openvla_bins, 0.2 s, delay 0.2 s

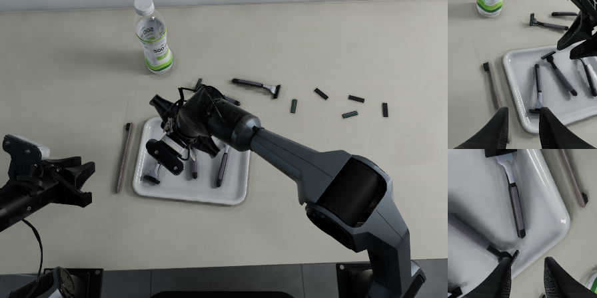R -98 -33 820, -30 13 94, -74 -66 -14, 29. L -261 32 710, 45 -36 82, 89 31 -35, 28. Camera 863, -1 -36 -93

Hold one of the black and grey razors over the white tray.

125 133 131 127 128 121 72 128 128 128 128 128 128 73
